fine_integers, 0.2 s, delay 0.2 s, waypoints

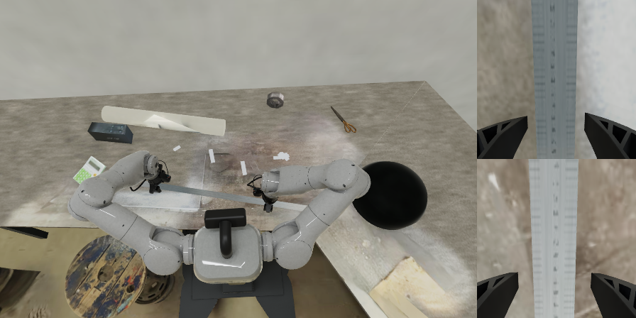R 253 -190 12, 0 1 -100, 98 -21 0, 56. L 366 350 14, 0 0 -100, -98 20 0, 56. Camera -140 -47 1257, 46 0 -89, -4 -100 -2
25290,-18997,1233,-24399,-19670,-159,5617,36573,34983,1370,-19820,24352,35,5593

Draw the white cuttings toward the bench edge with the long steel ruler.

25299,-19004,1238,-24504,-19801,21,5540,36662,34930,1226,-19778,24318,-46,5512
